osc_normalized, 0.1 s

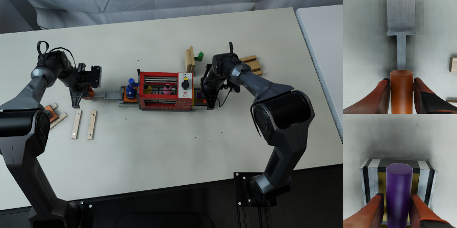R 344 -192 46, 2 11 -99, -99 16 0, 22. L 413 230 30, -3 -14 -99, -99 15 0, 22. Camera 6 -2 869, 32 -7 -94, -14 -99 2

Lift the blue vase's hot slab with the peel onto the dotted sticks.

[0.003, 0.008, 0.003, 0.000, 0.000, 0.000, 0.78, 0.000, 0.000, 0.000, 0.000, 0.000, 0.000, 0.79]
